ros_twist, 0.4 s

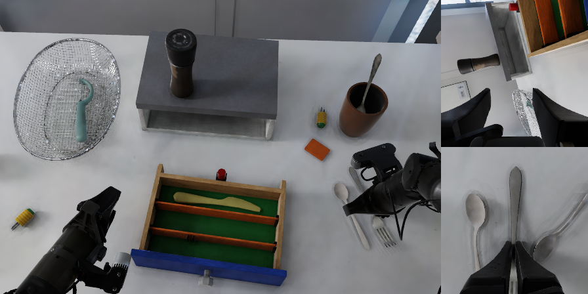R 355 -309 13, 16 5 -99, 33 -94 0, 6. L 284 180 143, 88 -35 -33, -23 28 -93, 54. Camera 5 7 861, 49 -1 -87, 2 -100 3

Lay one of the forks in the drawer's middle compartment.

right_twist: {linear: {x: -0.013, y: 0.069, z: 0.110}, angular: {x: 0.00, y: 0.01, z: 0.26}}
right_gripper: {position: 0.000}
left_twist: {linear: {x: 0.000, y: 0.000, z: 0.000}, angular: {x: 0.00, y: 0.00, z: 0.00}}
left_gripper: {position: 0.054}
